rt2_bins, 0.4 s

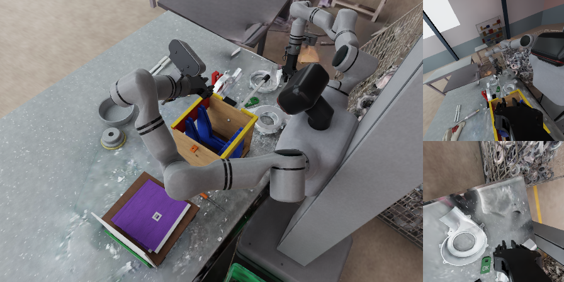R 229 -449 107, -17 30 -94, -87 39 29, 23. L 327 90 474, -3 -80 -60, -92 26 -30, 26. Camera -27 595 1090, 31 -46 -83, -83 -56 0

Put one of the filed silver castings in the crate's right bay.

0 141 108 116 109 111 179 163 128 128 128 128 128 128 153
